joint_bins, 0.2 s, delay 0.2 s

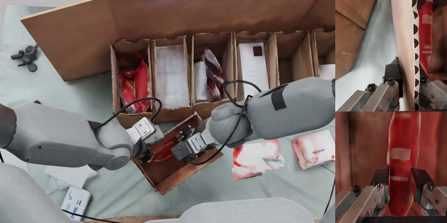R joints -151 -63 77 113 37 -26 -13, 294 36 84, 4 38 -92, 84 49 24, 25. L joints 129 54 -54 -129 -99 16 -20, 291 119 124, 13 -22 -97, -87 -49 -1, 5. Camera 97 77 1275, 25 -1 -97, -6 -100 0

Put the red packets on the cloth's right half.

151 131 134 139 145 124 110 0 128 128 128 128 128 128 128 0
